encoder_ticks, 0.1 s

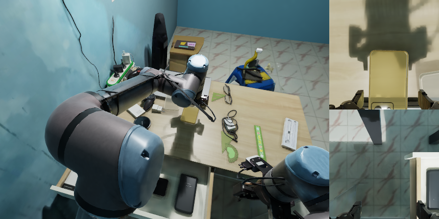R joints -56 -74 -134 -62 90 35, 345 -241 128, 0 0 -100, 2 100 0, 88. L joints -103 -135 -70 -55 92 -8, 754 10 64, 19 -1 -98, 7 100 0, 88. Camera 151 7 762, 61 15 -78, 24 -97 1
1405,1209,520,1338,3077,2451,88,880,512,1250,1425,3091,1955,88

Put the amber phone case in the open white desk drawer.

1405,1209,520,1338,3077,2451,88,877,506,1254,1427,3092,1960,88
